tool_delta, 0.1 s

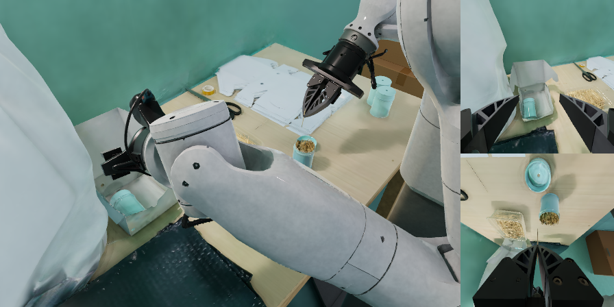R 168 468 642, -57 69 -45, 70 11 -71, 0. L -141 394 438, -44 57 69, 84 0 54, 80. Camera 616, 0 68 73, 100 0 0

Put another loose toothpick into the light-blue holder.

R507501503503488515499
